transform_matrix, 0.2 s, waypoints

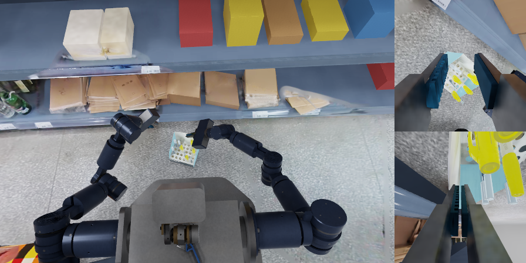R 523 9 159, 23 68 -70, -94 33 0, 3. L 524 177 329, 34 -29 -90, 43 -80 42, 26. Camera -3 -43 1445, 39 0 -92, -4 -100 -2
right matrix: -0.231 -0.945 0.234 0.523 -0.657 0.328 0.678 0.009 -0.717 0.003 -0.697 0.159; gripper: 0.003
left matrix: 0.834 0.434 0.340 0.524 0.531 -0.797 -0.287 0.177 0.147 0.420 -0.896 0.329; gripper: 0.026

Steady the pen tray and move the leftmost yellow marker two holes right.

right matrix: -0.230 -0.945 0.233 0.522 -0.657 0.328 0.679 0.010 -0.718 0.003 -0.696 0.160; gripper: 0.000
left matrix: 0.680 0.709 0.185 0.501 0.719 -0.596 -0.359 0.118 -0.144 0.377 -0.915 0.279
